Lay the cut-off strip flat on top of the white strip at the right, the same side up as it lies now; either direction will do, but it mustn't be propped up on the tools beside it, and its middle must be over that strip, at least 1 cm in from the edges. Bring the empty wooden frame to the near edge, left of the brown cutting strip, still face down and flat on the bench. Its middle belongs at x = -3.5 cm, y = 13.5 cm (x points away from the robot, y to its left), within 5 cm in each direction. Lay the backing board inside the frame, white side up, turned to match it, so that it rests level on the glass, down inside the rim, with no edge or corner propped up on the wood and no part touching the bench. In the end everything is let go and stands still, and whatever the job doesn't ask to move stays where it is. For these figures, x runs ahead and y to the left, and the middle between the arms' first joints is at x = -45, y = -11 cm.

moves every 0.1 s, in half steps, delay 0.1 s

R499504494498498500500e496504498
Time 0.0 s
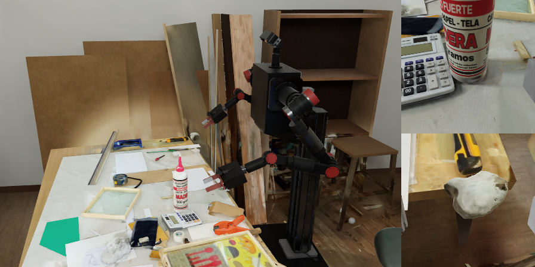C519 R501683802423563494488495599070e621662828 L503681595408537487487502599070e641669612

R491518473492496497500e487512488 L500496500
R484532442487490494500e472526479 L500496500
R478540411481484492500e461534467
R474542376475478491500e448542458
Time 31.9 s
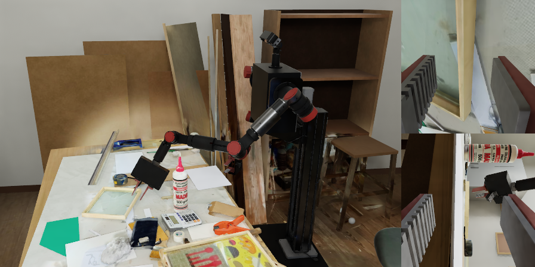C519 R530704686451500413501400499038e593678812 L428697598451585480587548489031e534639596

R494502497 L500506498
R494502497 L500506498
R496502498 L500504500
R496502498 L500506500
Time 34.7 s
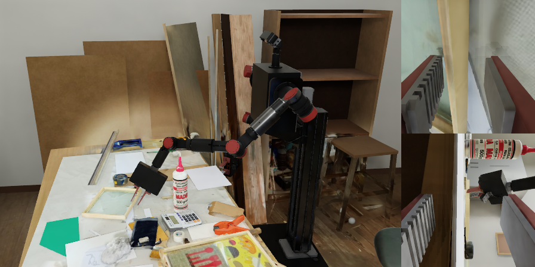C519 R524705682451500413501400500038e587679808 L426704598450584479587549489024e533639599

L498504500
L500504502
L500504500
L500504500
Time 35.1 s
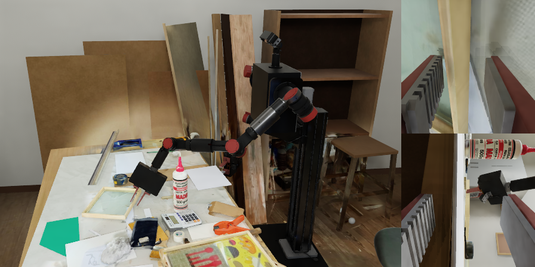C519 R524705682451500413501400500038e587679808 L426704598450584479587549489024e532638600

L500504500
L500504500
L500506500
L500506500
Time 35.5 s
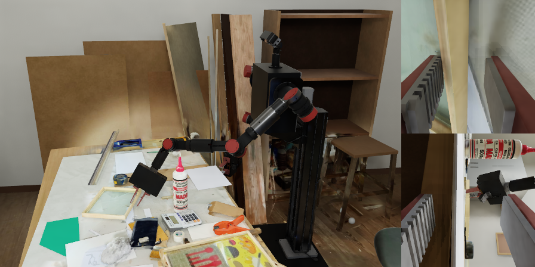C519 R524705682451500413501400500038e587679808 L425705598450584479587549489024e532638600

L500504500
L500506502
L500506502
L500500500
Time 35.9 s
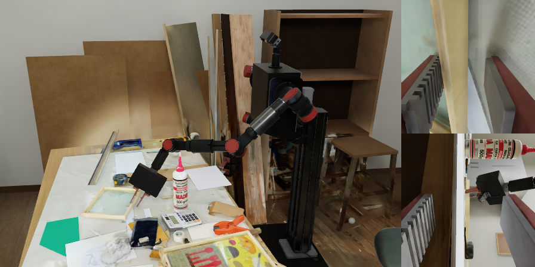C519 R524705682451500413501400500038e587679808 L425706598450584479586549488024e532638600

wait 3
L500502500
L500502500
R500500500500500500462 L500502500500500500477
R500500500500500500462 L500502500500500500477
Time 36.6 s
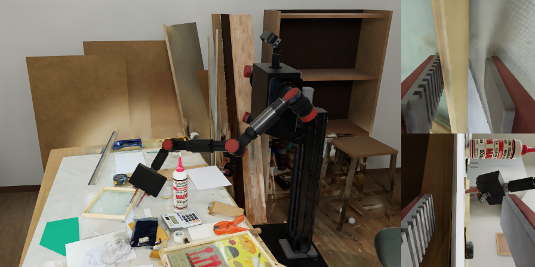C519 R524705682451500413501400500028e587679808 L424705598449583479586550488014e532638600

R500500500500500500472 L500500500500500500487
R500500500500500500485 L502500498500500500490
L502502498500500500490
L502502500500500500490
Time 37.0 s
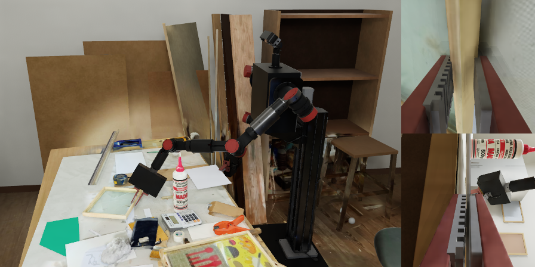C519 R524705682451500413501400499002e587679808 L425705598449583479586550488011e532638600

hold
hold
R500476504 L506478499
R499452506 L512454499
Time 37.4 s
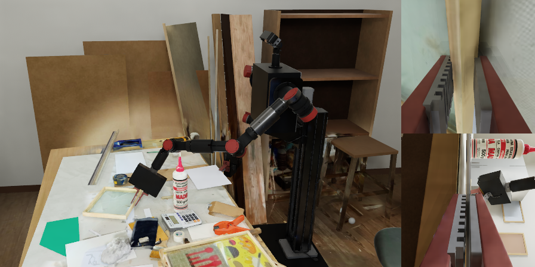C519 R524703682451500413501400499002e586679811 L426705599450584480587548489011e533639599

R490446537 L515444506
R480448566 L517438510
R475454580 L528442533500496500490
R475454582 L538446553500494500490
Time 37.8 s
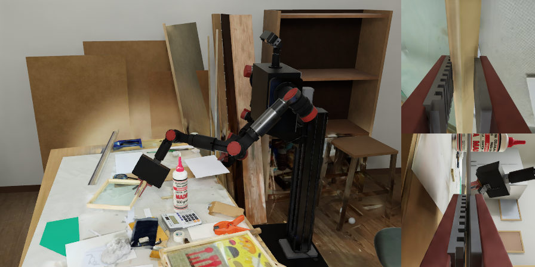C519 R520691693451500413500400500002e584677822 L431693601451584478587548491011e534640597

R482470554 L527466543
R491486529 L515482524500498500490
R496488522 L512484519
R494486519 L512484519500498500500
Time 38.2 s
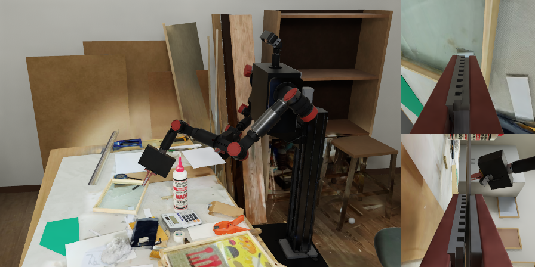C519 R518686702451500413500400499002e581674832 L435687609451584478587548492000e535641598

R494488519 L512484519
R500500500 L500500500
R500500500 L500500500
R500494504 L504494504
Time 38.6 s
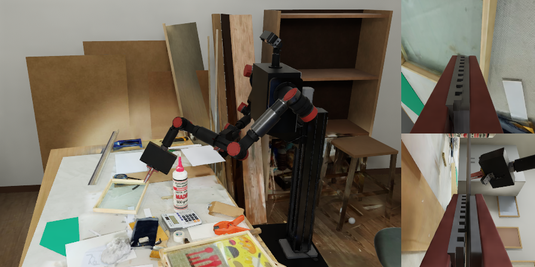C519 R517685704451500413500400500002e580673835 L437686611452584477587548493000e534641599

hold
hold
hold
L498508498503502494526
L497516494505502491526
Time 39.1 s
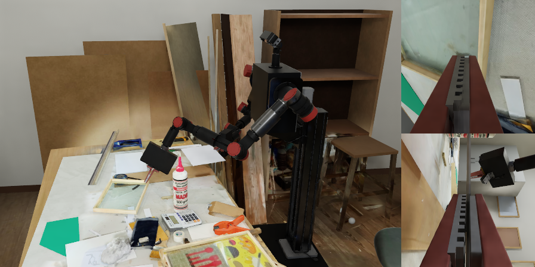C519 R517685704451501413500400499002e580672835 L437686611452585478588548492004e534641599

L496514496505502491519
L496510498503502492507
L496510496503502494500
L496510496503502494500
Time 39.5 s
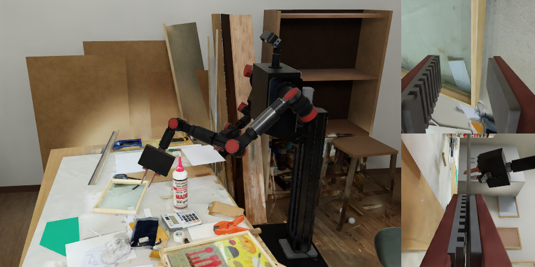C519 R517685704451501413500400499002e580672835 L436689610458589481591541492027e532638600

L496510496503502494500
L496508498503502494500
L498508498503502494500
L498506498503502494500
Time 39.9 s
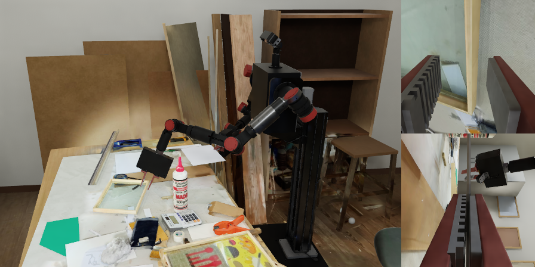C519 R517685704451501413500400499002e580672835 L436691609461591483592538492027e531636601

L498506498
L496506498502502496500
L498506498503502494500
L498502498
